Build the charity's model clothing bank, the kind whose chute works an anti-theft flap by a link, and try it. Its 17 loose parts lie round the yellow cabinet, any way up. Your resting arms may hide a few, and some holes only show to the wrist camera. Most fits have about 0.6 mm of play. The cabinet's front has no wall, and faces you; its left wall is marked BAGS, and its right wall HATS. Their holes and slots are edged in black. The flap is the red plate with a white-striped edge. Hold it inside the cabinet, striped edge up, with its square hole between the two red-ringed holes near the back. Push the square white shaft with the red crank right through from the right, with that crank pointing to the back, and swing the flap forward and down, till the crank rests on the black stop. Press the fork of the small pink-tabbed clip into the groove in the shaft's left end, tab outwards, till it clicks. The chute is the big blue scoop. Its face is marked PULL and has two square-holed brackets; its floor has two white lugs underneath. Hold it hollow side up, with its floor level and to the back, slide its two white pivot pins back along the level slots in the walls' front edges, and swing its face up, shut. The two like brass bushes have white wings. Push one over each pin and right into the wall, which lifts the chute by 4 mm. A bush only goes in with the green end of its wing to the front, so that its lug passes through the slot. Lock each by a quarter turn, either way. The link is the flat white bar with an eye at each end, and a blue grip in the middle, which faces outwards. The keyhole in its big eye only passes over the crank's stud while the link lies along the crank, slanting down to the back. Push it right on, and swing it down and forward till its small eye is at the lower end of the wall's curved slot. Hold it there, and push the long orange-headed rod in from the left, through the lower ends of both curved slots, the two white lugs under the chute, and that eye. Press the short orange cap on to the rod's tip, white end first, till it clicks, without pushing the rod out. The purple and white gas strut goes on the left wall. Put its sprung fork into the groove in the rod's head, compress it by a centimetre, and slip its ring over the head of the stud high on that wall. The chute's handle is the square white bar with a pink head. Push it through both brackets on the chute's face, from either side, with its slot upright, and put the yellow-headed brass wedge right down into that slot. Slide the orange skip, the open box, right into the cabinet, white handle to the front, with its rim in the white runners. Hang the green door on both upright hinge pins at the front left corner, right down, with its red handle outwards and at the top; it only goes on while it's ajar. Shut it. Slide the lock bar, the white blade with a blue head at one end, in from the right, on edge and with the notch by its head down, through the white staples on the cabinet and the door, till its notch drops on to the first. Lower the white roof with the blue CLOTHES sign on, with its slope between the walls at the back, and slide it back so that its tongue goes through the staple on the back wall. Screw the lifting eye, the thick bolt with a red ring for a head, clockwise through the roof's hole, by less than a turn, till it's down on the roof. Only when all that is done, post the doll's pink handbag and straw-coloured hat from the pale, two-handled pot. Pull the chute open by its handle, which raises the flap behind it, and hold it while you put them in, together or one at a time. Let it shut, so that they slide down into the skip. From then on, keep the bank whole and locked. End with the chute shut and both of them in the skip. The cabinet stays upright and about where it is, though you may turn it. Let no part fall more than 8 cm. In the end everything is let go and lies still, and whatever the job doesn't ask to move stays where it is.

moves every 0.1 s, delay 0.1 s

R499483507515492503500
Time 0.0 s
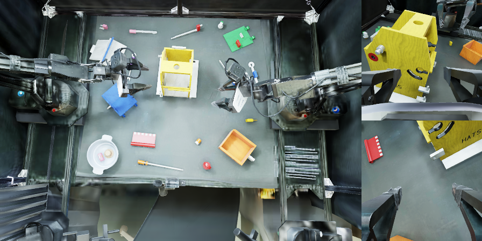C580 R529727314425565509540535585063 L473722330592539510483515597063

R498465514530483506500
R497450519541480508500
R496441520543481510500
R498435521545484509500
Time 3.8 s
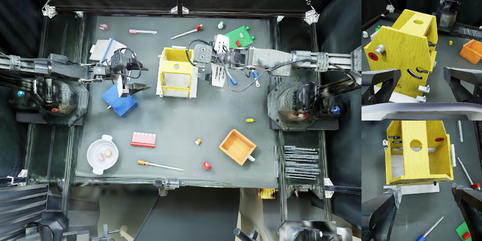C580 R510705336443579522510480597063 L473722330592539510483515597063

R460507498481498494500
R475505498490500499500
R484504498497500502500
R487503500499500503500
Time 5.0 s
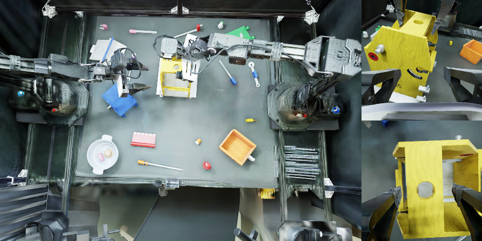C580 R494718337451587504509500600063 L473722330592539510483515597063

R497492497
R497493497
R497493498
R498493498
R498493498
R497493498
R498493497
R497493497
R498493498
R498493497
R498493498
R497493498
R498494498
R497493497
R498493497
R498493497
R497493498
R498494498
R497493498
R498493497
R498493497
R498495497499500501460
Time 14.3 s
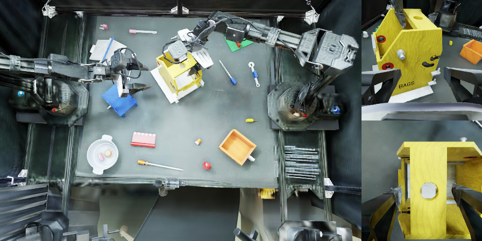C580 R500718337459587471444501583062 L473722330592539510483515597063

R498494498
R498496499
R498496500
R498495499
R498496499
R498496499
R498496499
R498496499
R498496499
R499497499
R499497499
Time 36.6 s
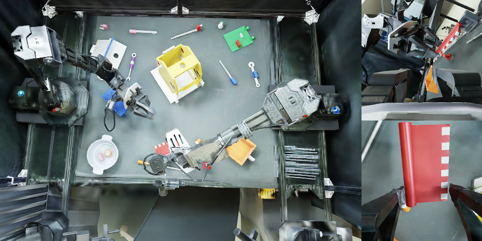C580 R493741270475594522460469587056 L477728293567504426524404517028

R502494498 L497527468534532479500
R502494498 L500520475523522486500
R501494499 L503512478512512493500
R502494498 L506506480505504497500
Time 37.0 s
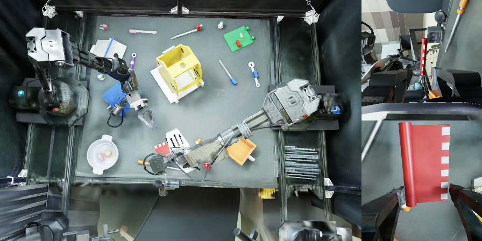C580 R493741271475594522460469587056 L476737283543520412502402479028

R501494498 L508503481
R502494498 L507501484
R502494498 L506499486
R502494499 L504498492
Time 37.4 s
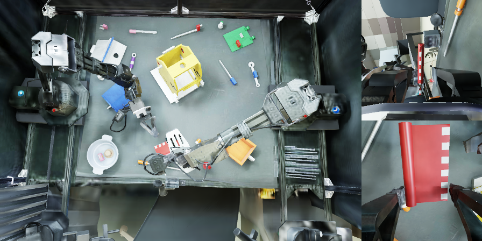C580 R493741271475594522460469586056 L478739277541522411500403476028

R501494498 L503497496
R501495499 L503497498
R502494498 L502496498
R502494498 L501497498
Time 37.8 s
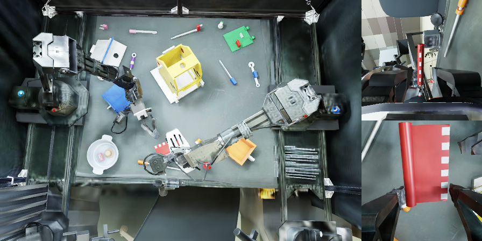C580 R493741271475594522460469586056 L479739276541522411500403476028

R502495498 L501496498
R502494498 L501496498
R501495498 L501497498
R502494498 L501496499
R501494498 L500496498
R501494498 L500496498
R502494498 L501496498
R501494498 L501497498
R501495498 L500497498
R501494498 L501497498
R501494498 L500497498
R501494498 L501496499
R501494497 L501497499
R501494498 L500496499
R502494497 L500497499
R502495498 L501497498
R502494498 L500497499
R502494498 L500497499
R501495498 L500496499
R502495498 L501497499
R502495498 L503499492
R501494498 L505501486501501500500
R501494498 L505500487
R501494497 L504500488
R501494498 L505500490
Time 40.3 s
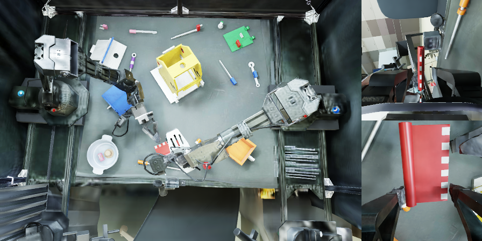C580 R493742271475594522460469586056 L480740272540523411499403474028

R501494497 L505501491
R502496498 L504500491
R502496498 L504500492
R502496498 L504498493
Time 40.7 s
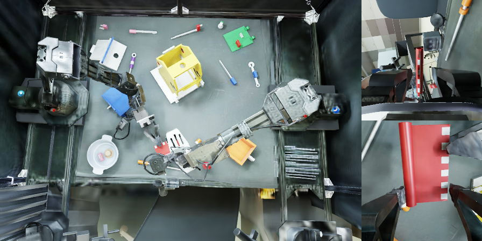C580 R493741271475594522460469586056 L481741269540523411500403475028

R502496497 L504498492
R501496498 L504499492
R502496498 L503499493
R502496497 L503498495
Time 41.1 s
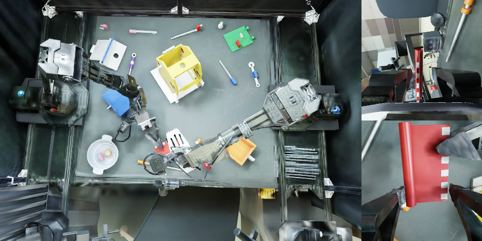C580 R493741271475594522460469586056 L482742267540523411500403475028

R501497498 L502497497
R502497497 L501497499
R502496497 L501497499
R502497497 L501497499
R502497498 L501497499
R502497497 L501497499
R502497497 L501497499
R501497498 L500497499
R502497498 L501497499
R501497498 L501497499
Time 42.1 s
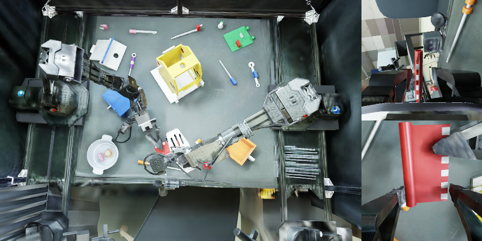C580 R493741271475594522460469586056 L483742267540523411500403475028

R501497497 L501497499
R501497497 L500497499
R501498497 L500497499
R501497497 L501497499
R501497498 L501497499
R501498498 L501497499
R501498498 L500497499
R501497497 L501497499
R502498497 L501497499
R501498498 L501497499
R501498498 L500497499
R501497498 L501497499
R501497498 L501497499
R501497497 L501497499
R501497497 L501495499
R501497497 L502494499498499500500
R501497497 L501494500
R501498498 L502494500
R501498499 L501495499
L501495499
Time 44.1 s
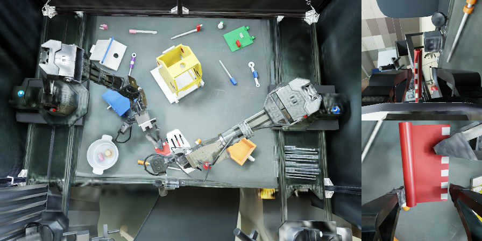C580 R494740270474594522460469586056 L483742267540523411500403475028

L501495499
L501495499
L501495499
L501495499
L501496500
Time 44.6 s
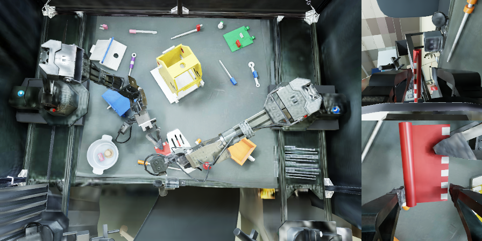C580 R494740270474594522460469586056 L483741267541523411501403475028

L501496500
L500497499
L500496499
L500496500
L500497499
L500497499
L499498499
L500497499
L500497499
L500497499
L500497499
L500498500
L500497499
L500497499
L500497499
L500497499
L501498499500500499472
L501498499500500499472
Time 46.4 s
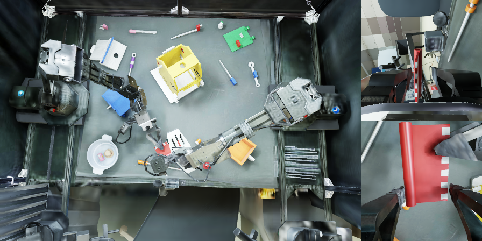C580 R494740270474594522460469586056 L483741267541522411501403476021

L501498499500500499486
R498499500 L500502501
L500503500
R498499499 L500502501
R498498499 L499503501
L500503501
L500503501
R498499500 L499503501
L500502501
L500503501
L500502501
L499503501
L499502500
L500502501
L499502501
L500502501
L499503500
L499502500
L500502501
L499503501
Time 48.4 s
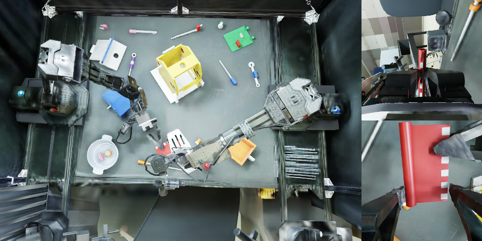C580 R494740270475594522460469586056 L483740266541521411499403477003

L500502501
L500502501
hold
R500499500500500500514
R500499500500500500508 L500503501
R500499500500500500507 L500503501
R503503500
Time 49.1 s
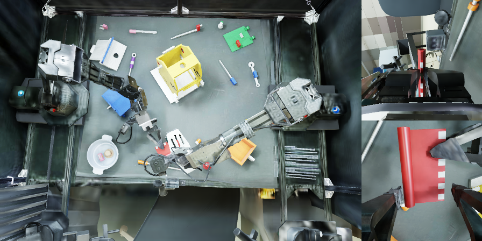C580 R493739270473594522460468586062 L484740266541522412500403476003

R504504500
R505503500
R504503500
R504504501
R505504500
R505504500
R505504501
R505503501
R505504501
R506505500
R505504501
R504503500
R504504500
R505505501
R505504501
R505504500
R505504501
R505503501
R505503501
R504504501
R504504501
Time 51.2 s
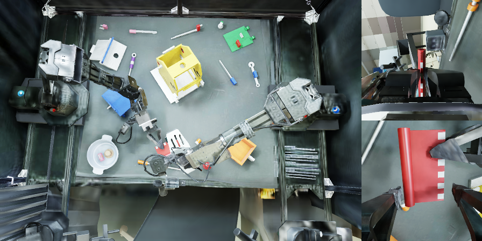C580 R493739270473594522460468586063 L484740266541522411500403476003

R503503501
R502502502
R502502502
R502502501
R506490498
R509477495
R510467492
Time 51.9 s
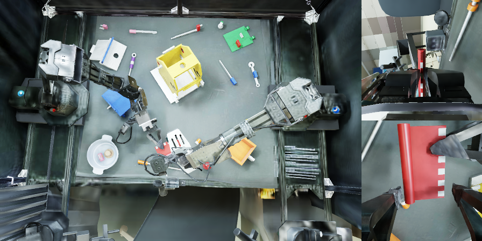C580 R495738270475594523460469586063 L484741266541522411500403476003

R510461488
R510461486
R510461487
R506474491
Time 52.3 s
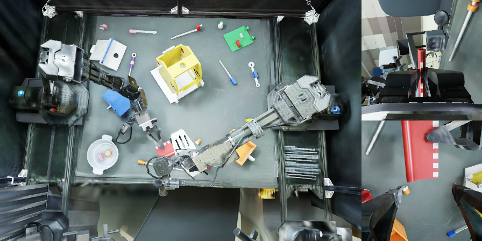C580 R498726268475594523460468586063 L484741266541522411500403476003

R503486494
R501495496
R500497497
R500497497
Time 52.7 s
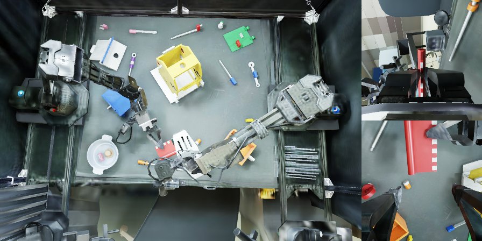C580 R499722267475594523460469586063 L483741266541522411500403476003

R500496497
R499497497
R500497496
R500497496
R500497497
R500497497
R500497496
R500497496
R500497496
R500497496
R500497496
R500498496
R500498496
R500497497
R500498498
hold
hold
hold
R499498499
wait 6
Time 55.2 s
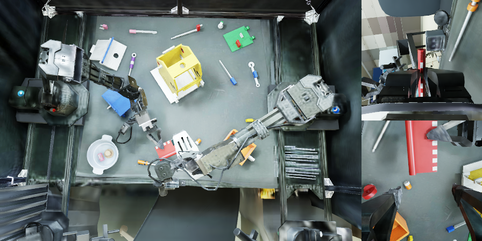C580 R499721266474594522460469586063 L483741266541522411500403476003

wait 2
L512492504503497496498
R500499499 L524485508506494491498
L542471516510489485498
L553460522513486481498
L556454528514483481498
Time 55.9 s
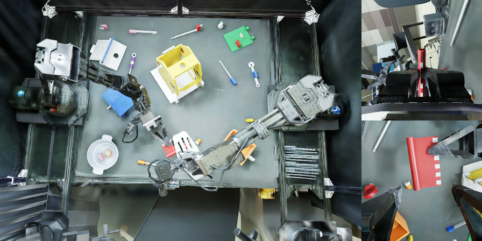C580 R499721266474594522460469586063 L492737270550525417493406467003

L555451531514482482498
L551448535513481483498
L549445538513480484498
L545444542513479486498
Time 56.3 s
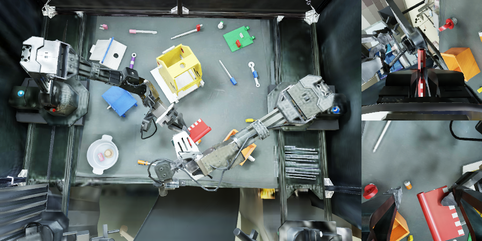C580 R499721265474594522460469586063 L510724280570527434483416448003

L542444545513477487498
L538443550513476489498
L534442552512475491498
L527444559512473495498
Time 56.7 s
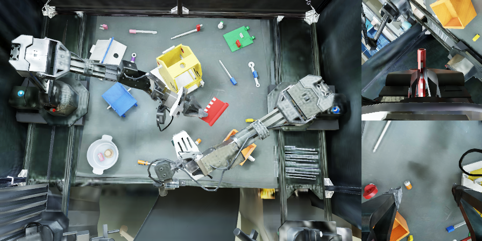C580 R499721265474594522460469586063 L524709295588527460490429431003

L521446562511472498498
L511451566511470503498
L503455570510468507498
L489464566507469515498
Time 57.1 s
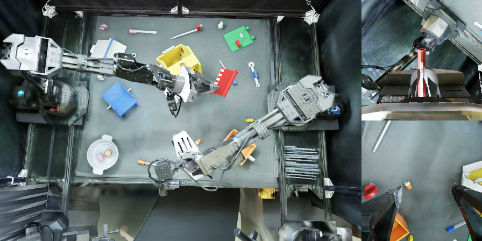C580 R499721265474594522460469586063 L531697317594533496517441421003

L478472556502471521498
R500497512500506508500 L465478540496476526498
R501494522500512515500 L457481528494480529498
R504488543501518522500 L451480512491486531498
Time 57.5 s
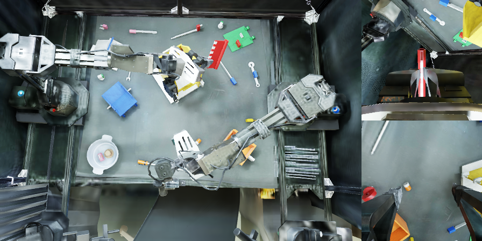C580 R499721267470593523465467588063 L523693336576559527558457431003

R506483559501520526500 L447480502488490532498
R506482569501520526500 L448484497485495532498
R506482574501520524500 L450489496483498533498
R507483573502519522500 L458501507482499533498
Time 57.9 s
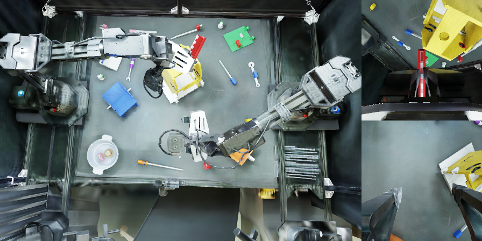C580 R500714285450581532498462593063 L505690336543587523578476442003

R508485573502519521500 L465508516482499532498
R508486571502519521500 L476518528485497526498
R508486572502519522500 L485524534488495521498
R508486572503520523500 L493521523493496511498
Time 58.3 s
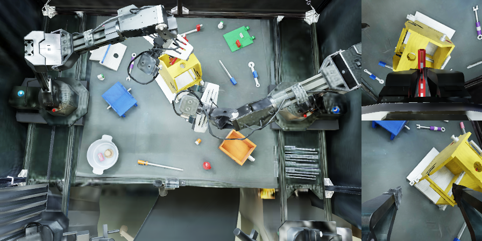C580 R502707310439565546531467589063 L493696342507600504585496447003

R509486571503522524500 L496518510497498505498
R508490558503520522500 L499511501
R507493545503518520500 L499510499
R505498526503511511500 L499503500
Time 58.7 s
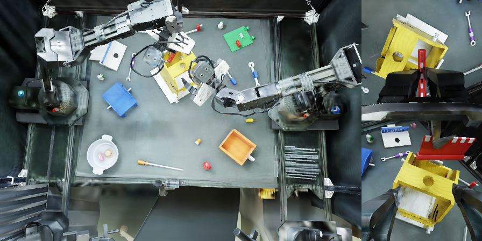C580 R504701332436546562562482576063 L492704346499600500587501451003

R504503514503505503500 L498496499
R503505507 L498494499
R503508505 L497494499
R503508504 L498493499
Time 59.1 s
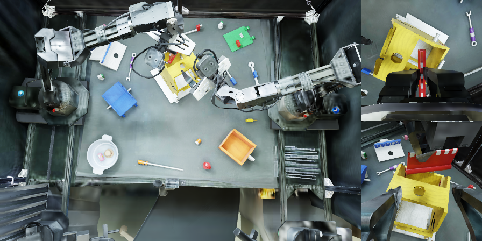C580 R505699335437540566567486573063 L492705347499600500587501451003

R503508504 L498492499
R503507504 L497492499
R503507505 L498492499
R503508504 L498492499
R502508504 L498492498
R503507505 L498492499
R503507505 L497492499
R503507505 L498492499
R503508504 L498492499
R502507504 L498492499
R503507504 L498491500
R503508504 L498491499
R503508504 L498492499
R503508504 L498491500
R503507504 L498492499
R503508504 L498492499
R503507505 L498492499
R503508505 L498492498
R503508505 L498492499
R502507504 L498492499
R503508504 L496498498
R503508504 L495504497500501498498
R503507504 L495501497500501497498
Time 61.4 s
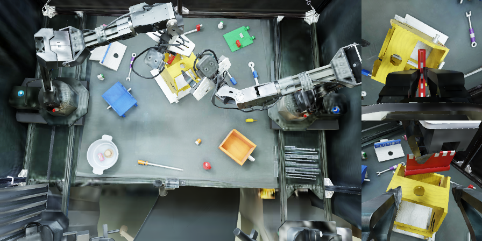C580 R505699335437540566567486573063 L492707346498600500587501451003

R502507505 L496500496500502497498
R502507504 L496501497
R503507504 L496501498
R503507504 L497497498
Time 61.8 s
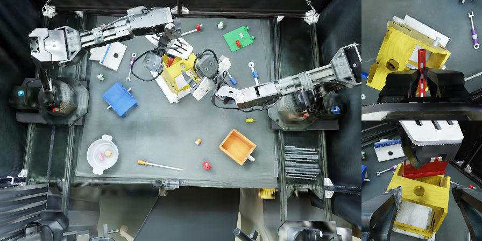C580 R505699335437540566567486573063 L491711346499600499587500450003

R503507504 L498497498
R503508504 L498497498
R503508504 L498499498
R502507504 L498500499
